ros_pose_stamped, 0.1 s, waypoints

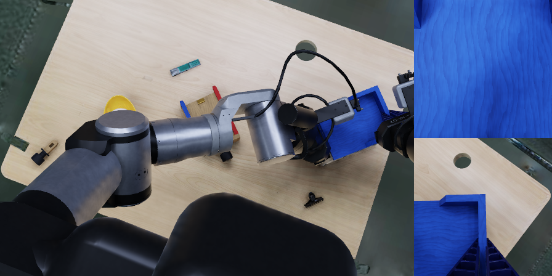R 455 -233 142, 44 38 -81, 66 -75 0, 9. L 382 -142 61, 26 -50 -83, -75 -65 15, 0. Camera 118 24 1226, 15 6 -99, 35 -94 0
right_pose: {position: {x: 0.4548, y: -0.2328, z: 0.1418}, orientation: {x: -0.891, y: -0.337, z: -0.285, w: 0.108}}
right_gripper: {position: 0.0092}
left_pose: {position: {x: 0.3816, y: -0.1420, z: 0.0606}, orientation: {x: 0.878, y: -0.377, z: 0.229, w: 0.183}}
left_gripper: {position: 0.0000}

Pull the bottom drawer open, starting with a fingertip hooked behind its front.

right_pose: {position: {x: 0.4542, y: -0.2329, z: 0.1415}, orientation: {x: -0.887, y: -0.342, z: -0.288, w: 0.111}}
right_gripper: {position: 0.0000}
left_pose: {position: {x: 0.3725, y: -0.1282, z: 0.0589}, orientation: {x: 0.887, y: -0.384, z: 0.198, w: 0.167}}
